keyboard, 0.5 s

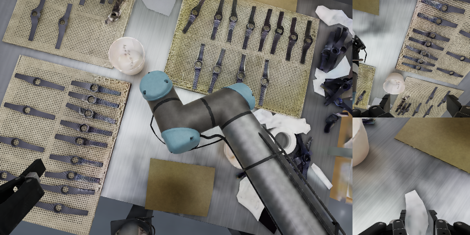R 49 661 17, 26 91 -31, -90 12 -42, 38. L -247 277 -52, -6 86 50, -100 -1 -10, 88. Camera 708, 4 99 10, 100 -4 0

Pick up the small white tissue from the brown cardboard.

R> d55 r29 w145 i14 e17 j5 x38
